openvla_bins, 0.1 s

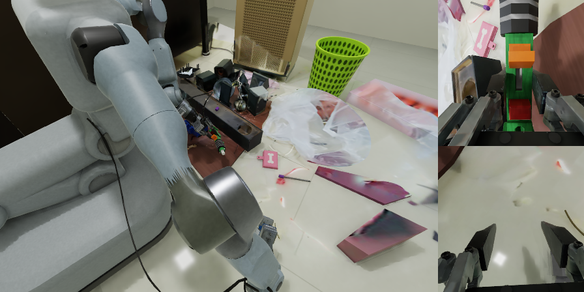R 152 305 842, 13 -8 99, 94 32 -10, 55. L -13 -44 1074, 72 62 32, -70 67 27, 26. Camera 893, 0 -68 -74

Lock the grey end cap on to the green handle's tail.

131 136 125 128 133 126 141 128 128 128 128 128 128 0
